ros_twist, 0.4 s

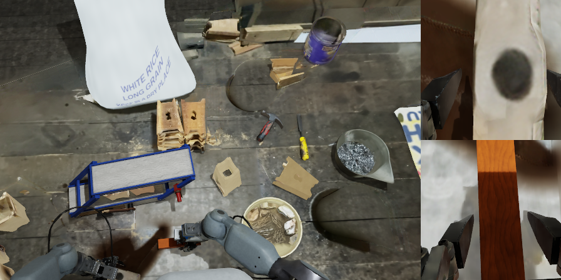R 309 98 26, -3 49 -87, 100 5 0, 56. L 189 330 21, -14 -48 -87, -96 28 0, 78. Camera 68 -4 1494, 43 -3 -90, -5 -100 1

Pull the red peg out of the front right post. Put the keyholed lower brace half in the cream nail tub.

right_twist: {linear: {x: 0.001, y: -0.031, z: 0.050}, angular: {x: 0.00, y: 0.00, z: 0.00}}
right_gripper: {position: 0.056}
left_twist: {linear: {x: 0.010, y: 0.029, z: 0.050}, angular: {x: 0.00, y: 0.00, z: 0.00}}
left_gripper: {position: 0.080}
